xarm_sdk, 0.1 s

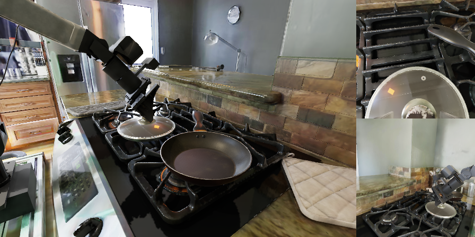R 403 -13 100, 66 -15 -74, -18 -98 4, 74. Camera 167 -536 307, 53 77 -36, 82 -57 1
arm.set_servo_cartesian([402.6, -12.7, 100.4, 176.6, -42.2, -8.0])
arm.set_gripper_position(850)

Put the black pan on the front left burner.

arm.set_servo_cartesian([401.8, -14.1, 125.6, 176.4, -42.4, -7.8])
